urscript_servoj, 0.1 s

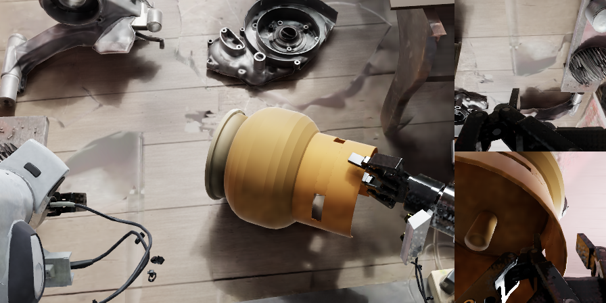R joints 55 -57 -92 -155 53 149 -51, 468 -266 138, 64 75 -15, 8 13 99, 43. L joints -1 -63 10 -160 7 125 2, 350 278 307, 46 0 -89, 2 100 1, 87. Camera -117 42 1144, 54 -6 -84, -10 -99 0
servoj([0.9658, -0.9967, -1.6118, -2.7022, 0.9179, 2.6036, -0.8929]) # right
rq_move(130) # right
servoj([-0.0239, -1.0947, 0.1725, -2.7844, 0.1148, 2.1819, 0.0387]) # left
rq_move(2) # left

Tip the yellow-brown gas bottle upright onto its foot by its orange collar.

servoj([0.9745, -1.0103, -1.6076, -2.7080, 0.9341, 2.6304, -0.9030]) # right
rq_move(248) # right
rq_move(0) # left
